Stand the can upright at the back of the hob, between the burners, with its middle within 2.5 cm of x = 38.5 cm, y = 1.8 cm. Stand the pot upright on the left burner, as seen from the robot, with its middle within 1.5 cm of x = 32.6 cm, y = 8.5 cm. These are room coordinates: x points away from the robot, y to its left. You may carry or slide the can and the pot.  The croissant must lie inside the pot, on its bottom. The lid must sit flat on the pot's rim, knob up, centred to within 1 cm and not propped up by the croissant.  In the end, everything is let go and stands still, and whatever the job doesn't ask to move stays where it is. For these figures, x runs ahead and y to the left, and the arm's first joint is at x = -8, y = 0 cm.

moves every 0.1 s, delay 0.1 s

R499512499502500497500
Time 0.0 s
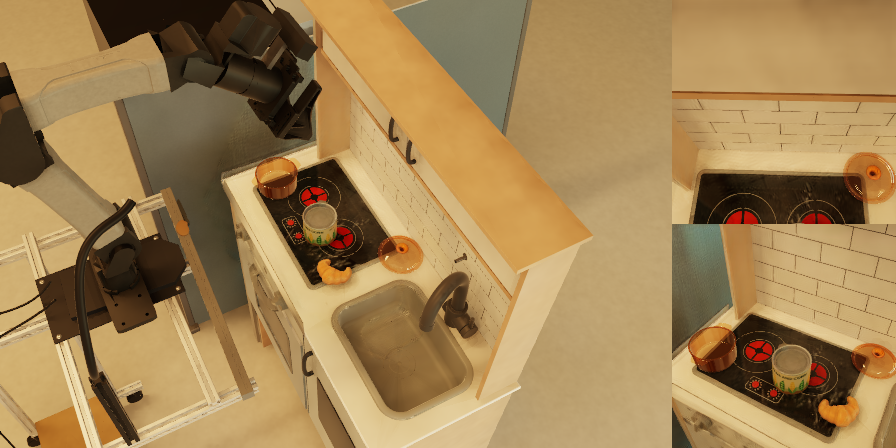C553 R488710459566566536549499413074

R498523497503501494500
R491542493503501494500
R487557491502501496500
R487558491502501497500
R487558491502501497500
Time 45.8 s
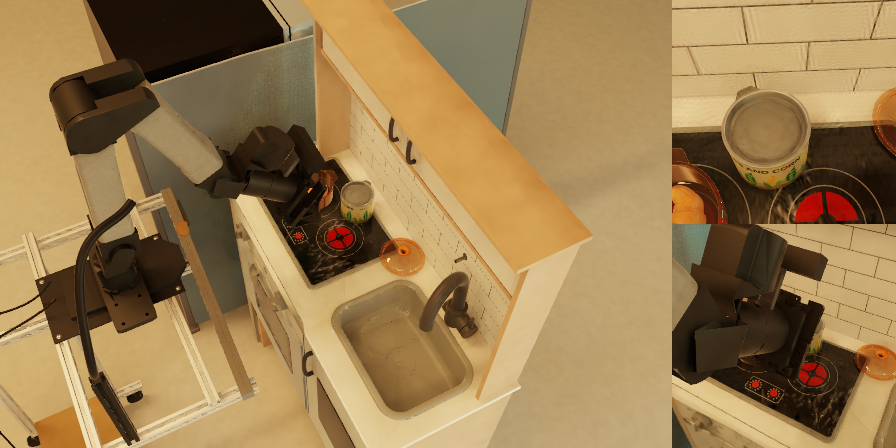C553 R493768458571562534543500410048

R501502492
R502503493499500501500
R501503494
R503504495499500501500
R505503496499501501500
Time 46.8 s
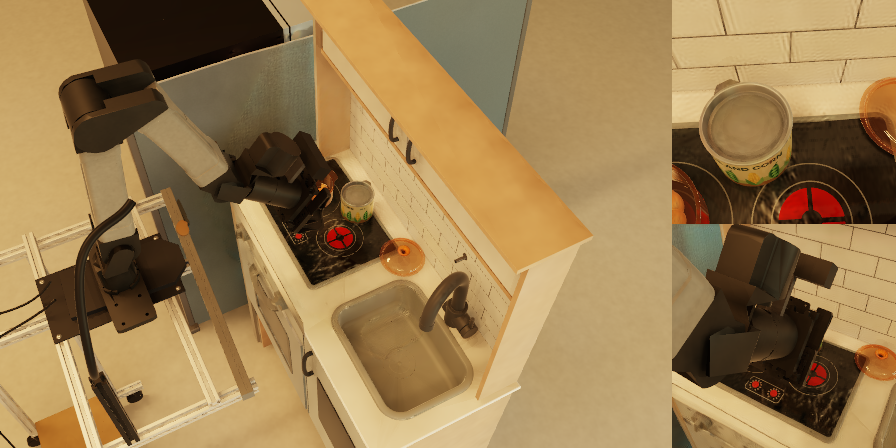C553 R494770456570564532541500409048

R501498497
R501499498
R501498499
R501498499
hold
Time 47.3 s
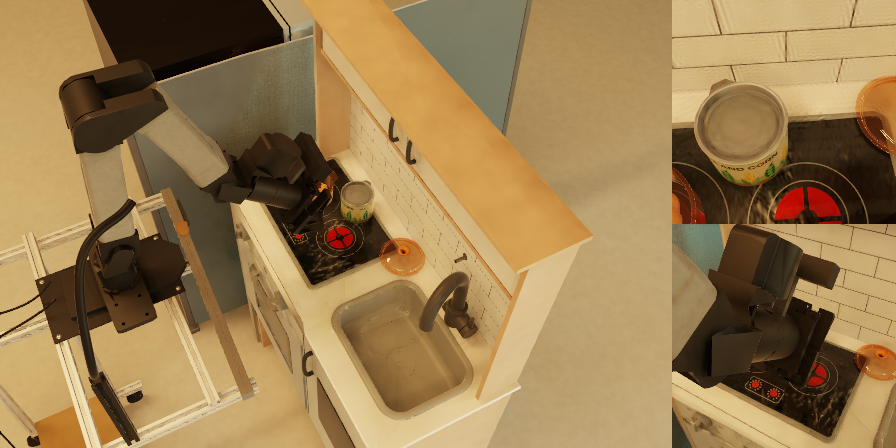C553 R494770455570564531541500409048

hold
hold
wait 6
R511500497501502499500
R523500494501504499500
R536502490500506499500
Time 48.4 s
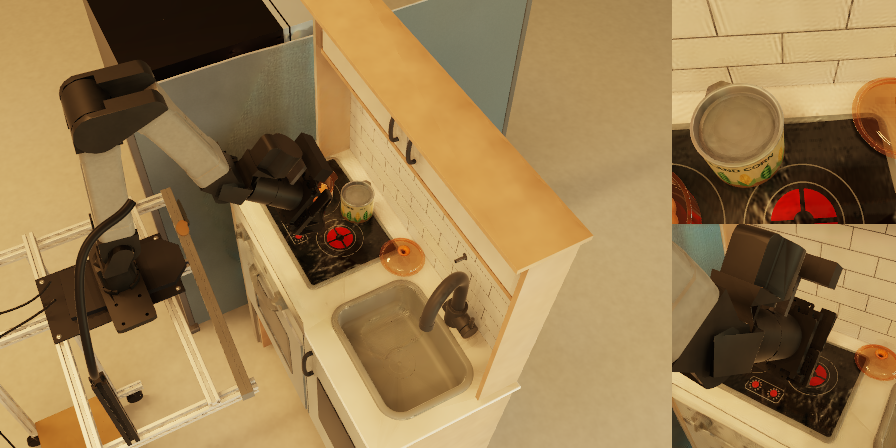C553 R498769454571563530539500408048

R540507489500507500500
R532511490499506501500
R531513489499505501500
R534513489500506501500
R529513490500505501500
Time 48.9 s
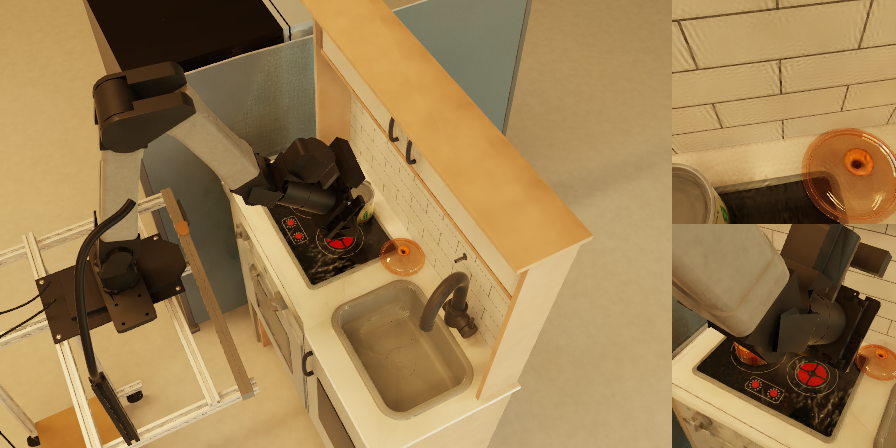C553 R514769450576561524530500405048

R529512490500505501500
R530513490500505500500
R533515489500505500500
R529517489500504501500
R518516494500503501500
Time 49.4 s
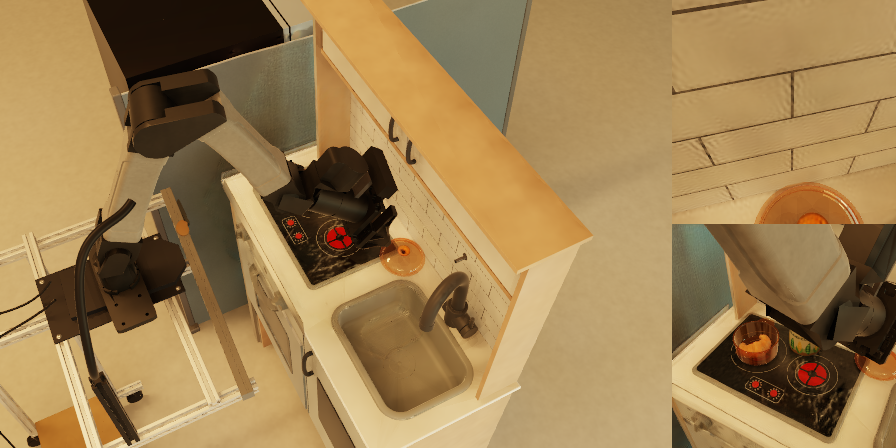C553 R529770446579558519524500403048

R514518497
R512521499499501503500
R511521499499501503500
R506522499499501503500
R503523499499501504500
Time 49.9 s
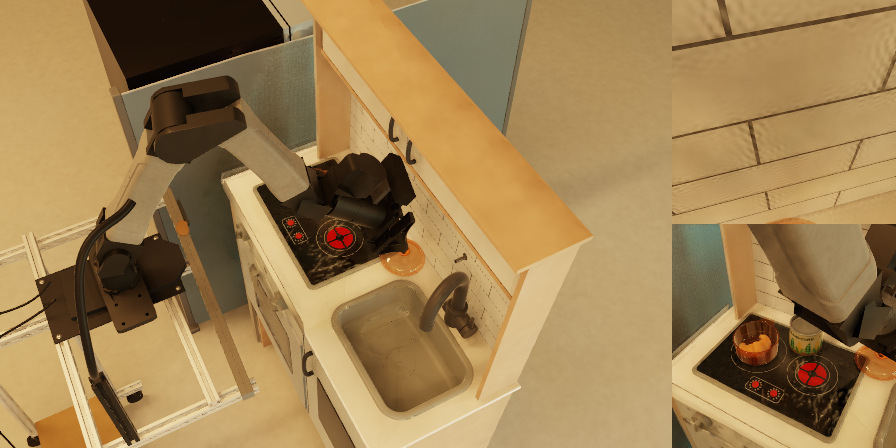C553 R535772445580558518522500402048

R502524499499501504500
R501520499499501503500
R500520499499501503500
R501519499499501503500
R500518499499501503500
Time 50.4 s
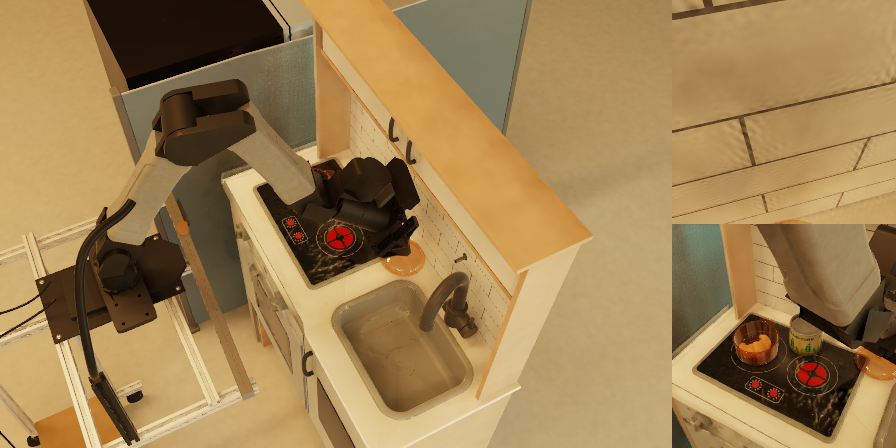C553 R536775446579559518522500402048

R499516499
R498515498
R498515499
R498518498499501503500
R498518498499501503500
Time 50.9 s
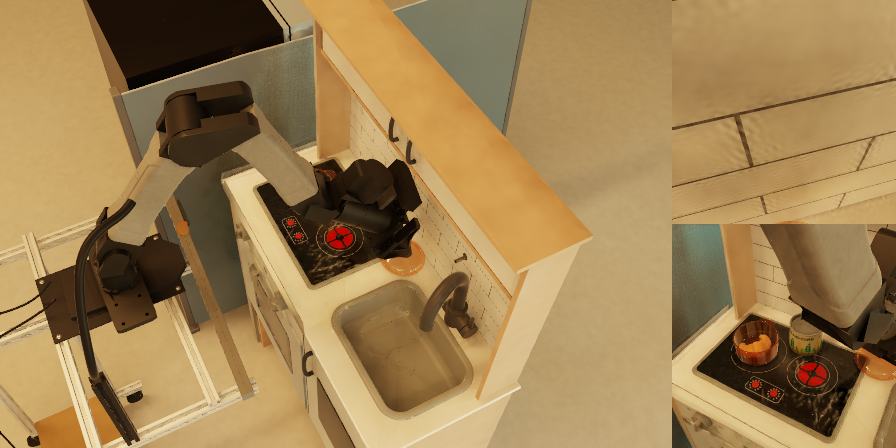C553 R536778446578561517522500402048

R499512499
R501505499
R502501500
R502502500
R501502500
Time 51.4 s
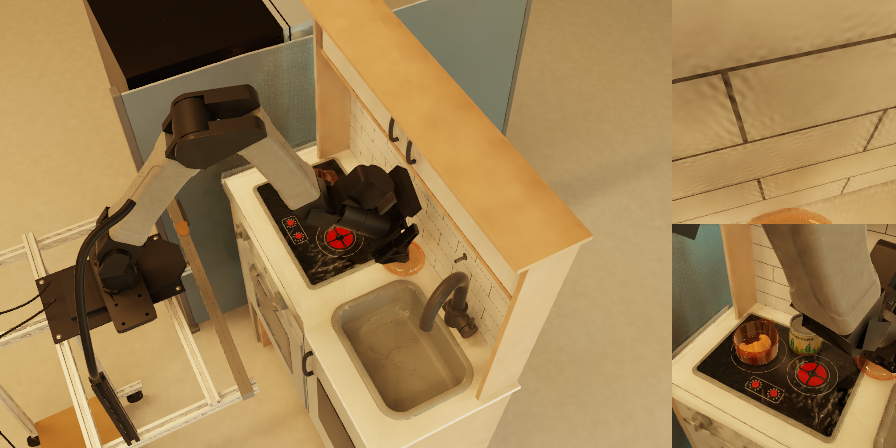C553 R535780446577562517522500402048

R501502499
R500503500
R500503500
R500501500
hold
